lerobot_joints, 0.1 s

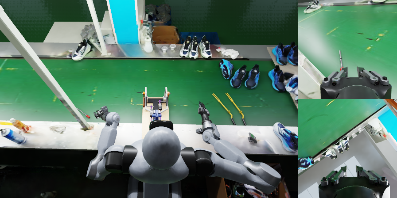R joints -101 17 33 126 -86 -30 -22, 492 -340 222, 99 4 -14, 5 82 57, 23. L joints 64 -61 -30 -110 -60 42 -77, 462 516 94, 48 68 -55, 69 -68 -24, 24. Camera -192 33 1330, 54 2 -84, 3 -100 -1
{"right_j1.pos": -100.7, "right_j2.pos": 16.8, "right_j3.pos": 33.4, "right_j4.pos": 126.3, "right_j5.pos": -85.5, "right_j6.pos": -30.1, "right_j7.pos": -21.9, "right_grip.pos": 26, "left_j1.pos": 64.1, "left_j2.pos": -60.8, "left_j3.pos": -30.3, "left_j4.pos": -110.5, "left_j5.pos": -59.8, "left_j6.pos": 42.1, "left_j7.pos": -76.6, "left_grip.pos": 26}

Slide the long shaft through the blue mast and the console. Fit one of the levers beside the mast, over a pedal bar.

{"right_j1.pos": -96.3, "right_j2.pos": 23.4, "right_j3.pos": 30.7, "right_j4.pos": 126.3, "right_j5.pos": -85.6, "right_j6.pos": -30.0, "right_j7.pos": -24.1, "right_grip.pos": 26, "left_j1.pos": 60.0, "left_j2.pos": -58.9, "left_j3.pos": -31.7, "left_j4.pos": -105.0, "left_j5.pos": -68.3, "left_j6.pos": 40.7, "left_j7.pos": -80.9, "left_grip.pos": 27}
